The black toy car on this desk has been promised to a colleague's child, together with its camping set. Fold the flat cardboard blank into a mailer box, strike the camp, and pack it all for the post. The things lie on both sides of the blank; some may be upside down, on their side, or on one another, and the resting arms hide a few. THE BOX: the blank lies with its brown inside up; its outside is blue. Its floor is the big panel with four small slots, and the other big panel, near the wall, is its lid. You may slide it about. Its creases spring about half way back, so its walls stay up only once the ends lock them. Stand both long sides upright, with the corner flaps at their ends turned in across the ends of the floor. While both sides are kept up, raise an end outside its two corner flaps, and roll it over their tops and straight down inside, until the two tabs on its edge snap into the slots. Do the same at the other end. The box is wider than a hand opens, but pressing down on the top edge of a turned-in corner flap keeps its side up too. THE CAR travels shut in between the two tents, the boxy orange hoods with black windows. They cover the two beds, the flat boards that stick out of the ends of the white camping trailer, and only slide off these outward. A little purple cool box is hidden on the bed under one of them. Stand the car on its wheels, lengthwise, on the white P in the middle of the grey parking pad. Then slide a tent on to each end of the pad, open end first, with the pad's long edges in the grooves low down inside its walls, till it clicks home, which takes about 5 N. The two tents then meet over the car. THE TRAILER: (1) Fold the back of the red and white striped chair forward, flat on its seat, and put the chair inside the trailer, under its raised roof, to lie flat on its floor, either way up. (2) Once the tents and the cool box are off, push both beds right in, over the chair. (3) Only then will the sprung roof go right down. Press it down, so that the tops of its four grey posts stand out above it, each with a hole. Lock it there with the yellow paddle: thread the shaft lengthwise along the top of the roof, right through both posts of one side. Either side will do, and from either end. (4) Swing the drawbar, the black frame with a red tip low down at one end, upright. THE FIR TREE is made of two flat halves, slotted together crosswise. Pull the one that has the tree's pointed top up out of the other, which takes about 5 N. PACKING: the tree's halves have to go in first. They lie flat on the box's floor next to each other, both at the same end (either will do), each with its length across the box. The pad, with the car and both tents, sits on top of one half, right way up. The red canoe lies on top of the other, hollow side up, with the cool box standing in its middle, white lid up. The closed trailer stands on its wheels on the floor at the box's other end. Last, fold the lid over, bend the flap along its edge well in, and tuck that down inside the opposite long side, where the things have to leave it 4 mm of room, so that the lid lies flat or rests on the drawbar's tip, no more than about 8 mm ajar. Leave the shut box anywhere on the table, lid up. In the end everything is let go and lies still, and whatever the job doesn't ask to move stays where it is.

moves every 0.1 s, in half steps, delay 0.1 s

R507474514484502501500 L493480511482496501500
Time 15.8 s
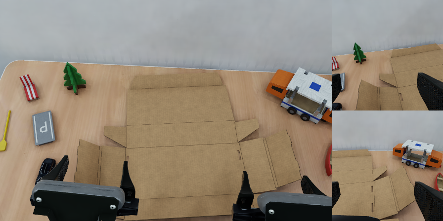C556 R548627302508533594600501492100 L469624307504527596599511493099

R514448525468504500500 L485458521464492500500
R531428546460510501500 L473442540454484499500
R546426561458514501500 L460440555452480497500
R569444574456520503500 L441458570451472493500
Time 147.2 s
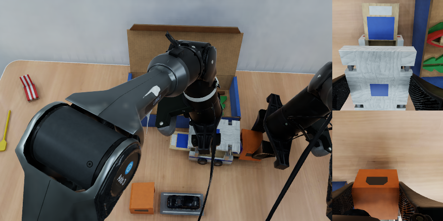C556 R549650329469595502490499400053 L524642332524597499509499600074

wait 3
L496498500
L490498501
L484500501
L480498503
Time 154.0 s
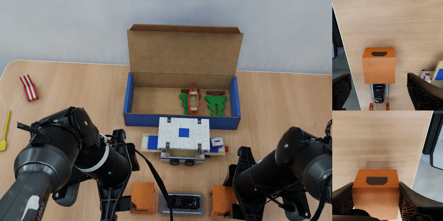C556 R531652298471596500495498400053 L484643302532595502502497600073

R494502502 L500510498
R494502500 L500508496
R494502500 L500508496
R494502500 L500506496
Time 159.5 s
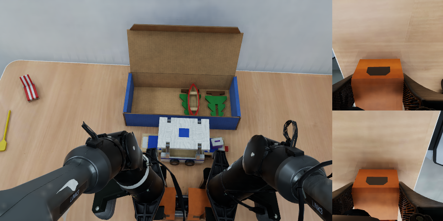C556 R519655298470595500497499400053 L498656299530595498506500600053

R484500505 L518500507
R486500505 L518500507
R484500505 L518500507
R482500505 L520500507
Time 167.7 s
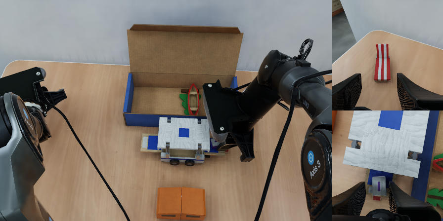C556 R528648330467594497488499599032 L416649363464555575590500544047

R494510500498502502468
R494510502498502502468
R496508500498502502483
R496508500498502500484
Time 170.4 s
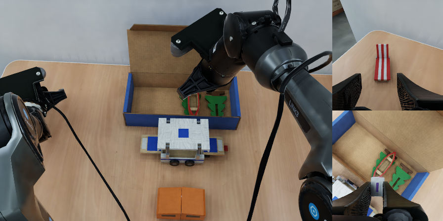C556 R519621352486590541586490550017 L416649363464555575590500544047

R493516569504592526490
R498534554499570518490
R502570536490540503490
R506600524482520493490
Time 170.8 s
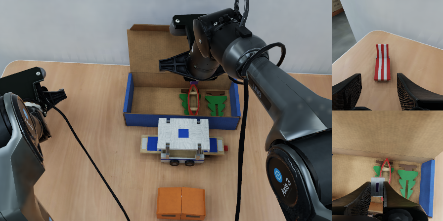C556 R516628361495591542600502506017 L416649363464555575590500544047

R507568518487508493490
R507522516498502494490
R507482518508502497490
R505468520510500499490
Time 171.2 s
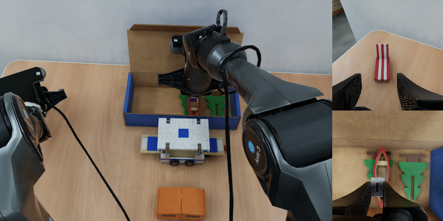C556 R516644361501595530600500497017 L416649363464555575590500544047

R507470518510500499490
R505470518510500499490
R505476512508500497490
R505480508506500500490
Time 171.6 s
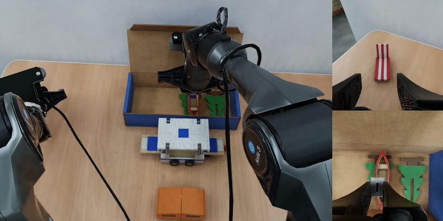C556 R516643362501595532600500497017 L416649363464555575590500544047

R502488504
R500494502
hold
hold
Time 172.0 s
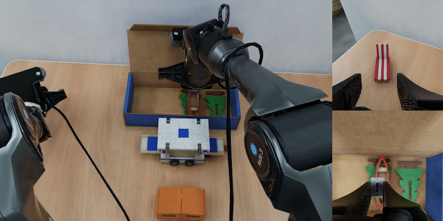C556 R516640363501594534600499498017 L416649363464555575590500544047

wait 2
R504520500498502500490
R508534499
R508544497498504500490
R508544495
R508542493496504498490
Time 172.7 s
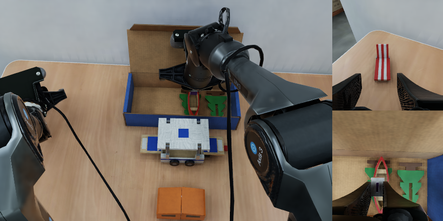C556 R517643364501593536600500497017 L416649363464555575590500544047

R506536496
R506532496
R506532496
R506534496
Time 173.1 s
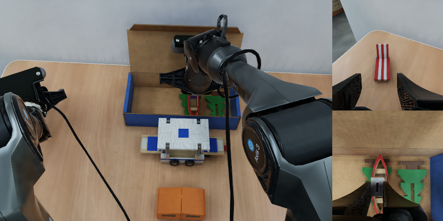C556 R517646364501593536600500495017 L416649363464555575590500544047

R506530494
R506530494
R506530494
R504526496
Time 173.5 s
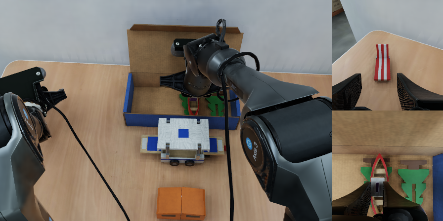C556 R517648364501593536600500495017 L416649363464555575590500544047

R504522494
R506518494
R506516494
R506516494
R506516494
R504514494
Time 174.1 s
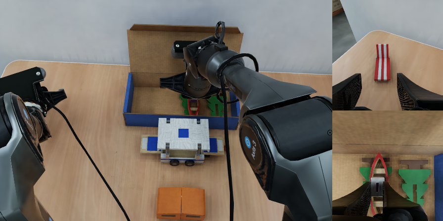C556 R517650364502594535600500495017 L416649363464555575590500544047

R502510496
R502504498
hold
hold
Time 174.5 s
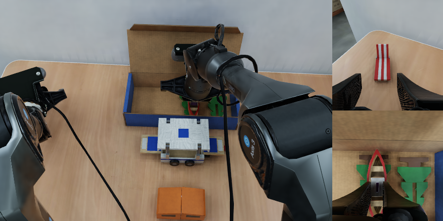C556 R518652363502594534600499495017 L416649363464555575590500544047

hold
R500498500500500500514
R500498500500500500509
R500498500500500500506
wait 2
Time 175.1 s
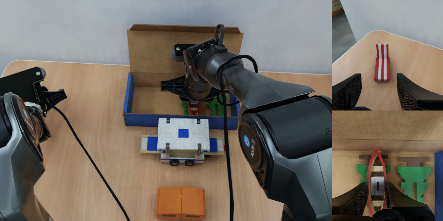C556 R518652363502594534600499495026 L416649363464555575590500544047

hold
R497464488
R496430474498498500500
R496398466
R492382464
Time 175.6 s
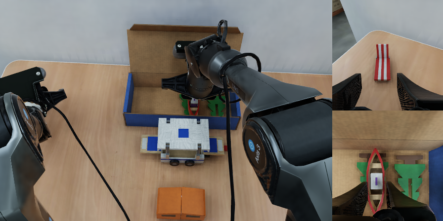C556 R518648362503594534600499495026 L416649363464555575590500544047

R486400445496476496505
R483424421489456493505
R479460389485426489512
R477488363483408485510
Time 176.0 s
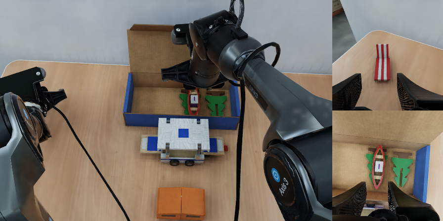C556 R518630354501594533600496509032 L416649363464555575590500544047

R476504349485394485514
R476506347487390489510
R476504347493388492514
R474504347498386494510
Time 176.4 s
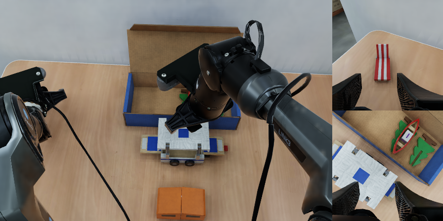C556 R516629331492597524579491561051 L416649363464555575590500544047

R474508345504382496517
R475512341506376500513
R482542377488404497506
R484572415471434490500
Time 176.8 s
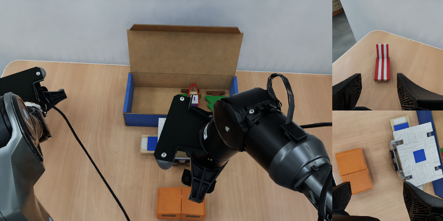C556 R513630307481597517525488596070 L416649363464555575590500544047

R489558455473468492500
R492532474482486495500
R493510484492494501500
R493504486494498500500
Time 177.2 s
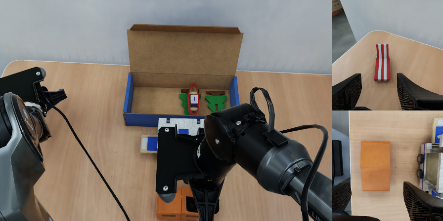C556 R512638300483599504505497600070 L416649363464555575590500544047

R493504488494498502500
R493504488494498502500
R495502490
R497502492
R500502496
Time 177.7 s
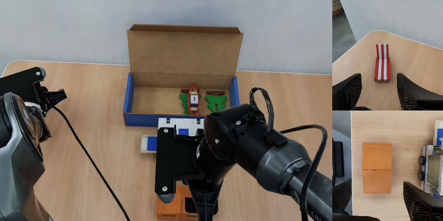C556 R511638299482598503505498600070 L416649363464555575590500544047

hold
hold
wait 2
R494522498
R490542499
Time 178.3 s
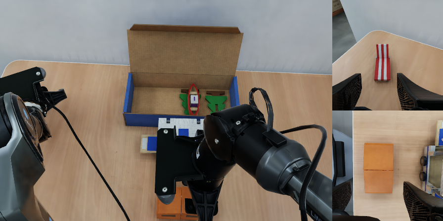C556 R511638299482598502504499600070 L416649363464555575590500544047

R488546501
R485540509
R485532511506504502500
R487528509506504502500
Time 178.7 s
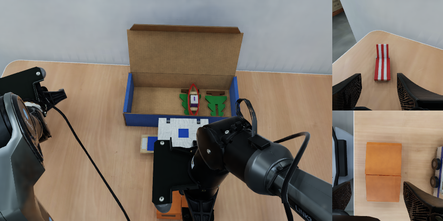C556 R510645297484599499503502600070 L416649363464555575590500544047

R489522509504504502500
R491518509
R493512511
R495512510
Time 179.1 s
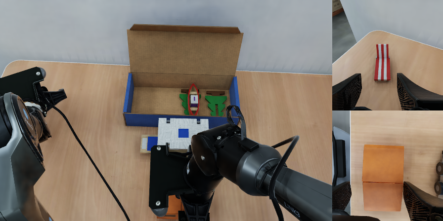C556 R509650297484599499503501600070 L416649363464555575590500544047

R495514508
R493516509
R495512508
R495506510
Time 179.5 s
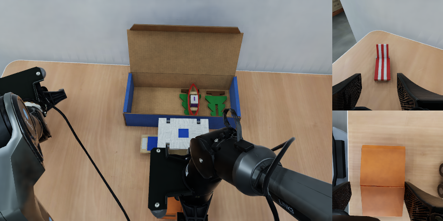C556 R509652297484599499503502600070 L416649363464555575590500544047

R495500510
R497500508
R497498508
R497498508504502502460
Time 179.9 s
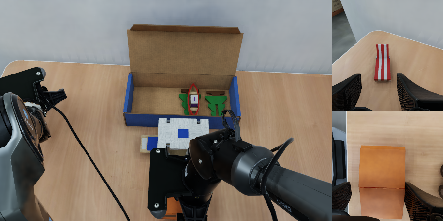C556 R508653297484599499504502600070 L416649363464555575590500544047

R497498508504502502460
R498498504502502500460
R498500504502500500460
R498500504502500500460
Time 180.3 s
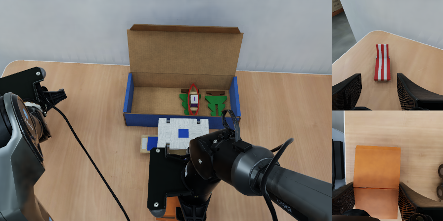C556 R508653297483599500504501600053 L416649363464555575590500544047

R500498504502500500460
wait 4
R500444502506500504490
R500386502513502507490
R502348506515506509490
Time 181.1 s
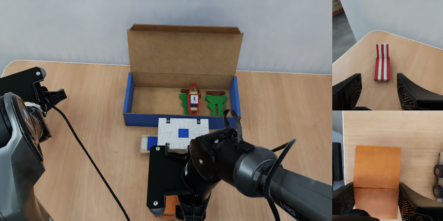C556 R508649299481598504505497600053 L416649363464555575590500544047

R508340503513510509490
R524378534506534504490
R539414568500556502490
R554454611496584502490
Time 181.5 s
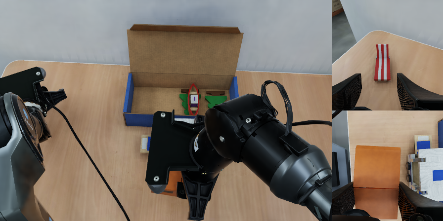C556 R508626303477596513516490598053 L416649363464555575590500544047

R559478636494600502490
R564492648492608507490
R565492654497612508490
R565490658501612512490
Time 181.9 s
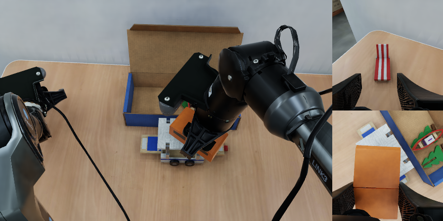C556 R516622322485597519559493580053 L416649363464555575590500544047

R563488658505612514490
R562496652505608514490
R562506646505604514490
R545548601490574505490
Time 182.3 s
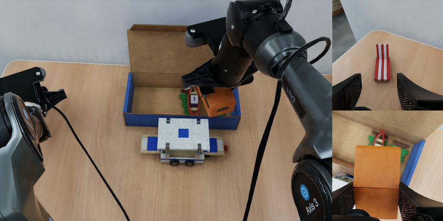C556 R525623348494596526596498529053 L416649363464555575590500544047

R530586558476546500490
R517570519478520497490
R510534501486508497490
R510498497496504498490
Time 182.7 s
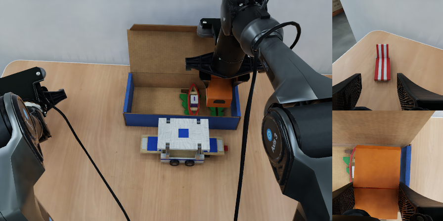C556 R530636361501598518600500496053 L416649363464555575590500544047

R508484499
R508484497
R508486497
R508486497
